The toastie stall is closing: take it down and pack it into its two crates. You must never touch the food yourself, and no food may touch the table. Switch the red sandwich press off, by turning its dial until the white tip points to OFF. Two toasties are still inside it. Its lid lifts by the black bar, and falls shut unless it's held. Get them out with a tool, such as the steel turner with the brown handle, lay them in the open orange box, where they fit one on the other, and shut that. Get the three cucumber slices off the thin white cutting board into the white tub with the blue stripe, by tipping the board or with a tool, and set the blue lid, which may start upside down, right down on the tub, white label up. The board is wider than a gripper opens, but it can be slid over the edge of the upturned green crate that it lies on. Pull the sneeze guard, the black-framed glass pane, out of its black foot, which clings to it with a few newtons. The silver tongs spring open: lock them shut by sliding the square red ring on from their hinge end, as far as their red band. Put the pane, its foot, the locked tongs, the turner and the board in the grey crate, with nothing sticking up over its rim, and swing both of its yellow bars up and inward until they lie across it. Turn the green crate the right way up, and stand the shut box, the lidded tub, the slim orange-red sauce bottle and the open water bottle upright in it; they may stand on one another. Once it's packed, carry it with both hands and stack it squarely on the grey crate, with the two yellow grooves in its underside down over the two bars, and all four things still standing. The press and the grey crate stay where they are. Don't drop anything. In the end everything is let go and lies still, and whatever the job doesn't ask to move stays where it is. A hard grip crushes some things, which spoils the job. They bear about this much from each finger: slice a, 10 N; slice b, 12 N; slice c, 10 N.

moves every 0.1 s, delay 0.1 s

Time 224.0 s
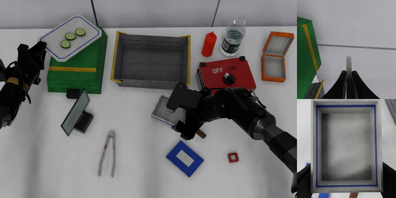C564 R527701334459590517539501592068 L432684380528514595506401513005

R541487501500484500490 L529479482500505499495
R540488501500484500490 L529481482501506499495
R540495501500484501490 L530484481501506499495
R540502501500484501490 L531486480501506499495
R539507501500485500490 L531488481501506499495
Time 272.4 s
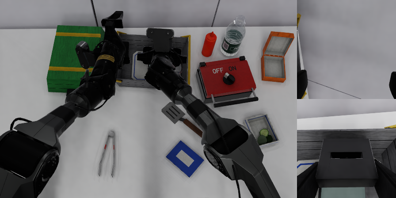C564 R514715396504567574600501493060 L484678389518520596485404523095

R499497500 L493474484513496491500
R499497500 L495479486511498493500
R499498500 L496484487509499494500
R499498500 L497487489507499496500
R500498500 L498490490506500497500
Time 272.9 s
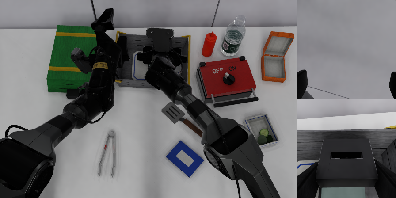C564 R514715396504567574600501493060 L482669385515505599472404509095

R500498500 L498492491505500498500
L498493492504500498500
L499493492504500498500
L499493492505500498500
L499495493504500499500
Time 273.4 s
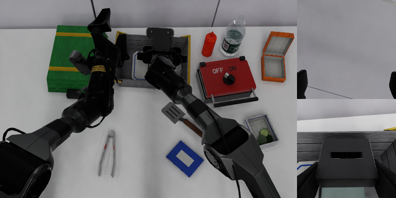C564 R514714396505566575600501493060 L481665383514499599467406504095

L499498495
L500500496
L500501497
L500501497
L500501497
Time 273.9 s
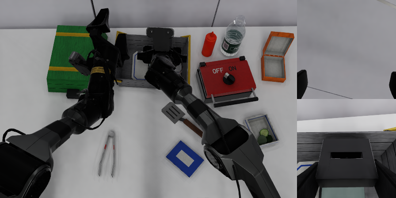C564 R514714396504566575600501493060 L481664382513497599466406502095

L500501497
L500500499
hold
R500507500
R500511500
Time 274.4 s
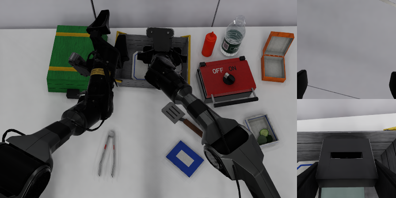C564 R515715396505567574600500493060 L481664381514497599467406501095

R499514501
R498514501
R497514502
R497514501
R497515500
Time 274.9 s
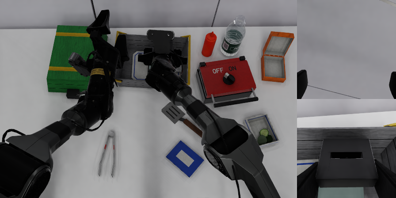C564 R515717396505566575600500493060 L481664381514497599467406501095

R498515500
R498516501
R498514501
R498512500
R497509500
